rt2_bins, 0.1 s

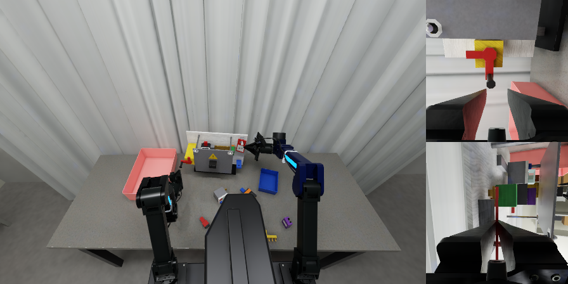R 568 -104 256, 34 90 -25, -93 36 1, 3. L 439 262 195, 98 -11 -14, -14 -1 -99, 29. Camera -105 74 996, 70 1 -72, -1 -100 -1

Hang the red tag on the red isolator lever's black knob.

0 125 128 129 128 128 128 255 128 128 128 128 128 128 164
